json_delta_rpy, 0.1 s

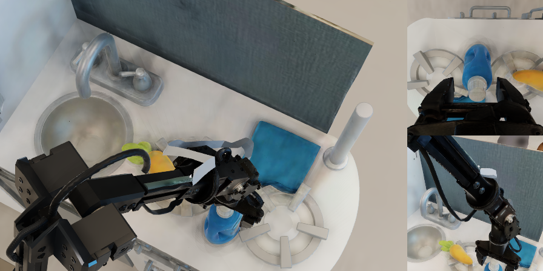R 244 -136 119, 1 -1 -100, 5 100 -1, 53. Camera 38 -194 973, 32 14 -94, 41 -91 0

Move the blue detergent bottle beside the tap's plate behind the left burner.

{"arm": {"position": {"x": 0.0, "y": -0.3, "z": -2.7}}}
